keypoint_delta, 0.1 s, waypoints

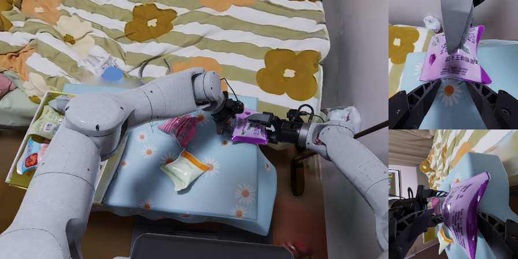R 196 836 324, -80 46 38, 42 89 -19, 79. L 132 865 346, 46 88 -7, -16 1 -99, 51. Camera 881, 0 94 35, 100 0 0

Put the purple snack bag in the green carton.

R497499503498498497498498499 L503500501501499504499501496
